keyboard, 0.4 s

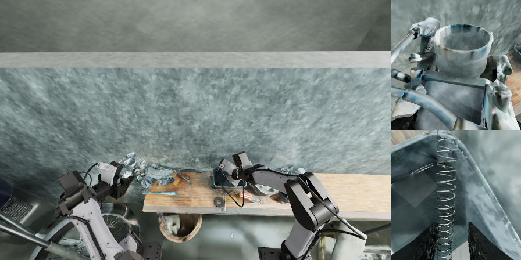R 159 839 440, -35 85 39, 55 -15 82, 31. L -297 620 329, 42 49 76, 89 -4 -46, 54. Camera 869, -2 73 69, 100 2 0

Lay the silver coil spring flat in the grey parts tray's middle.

R> a1 L> x40
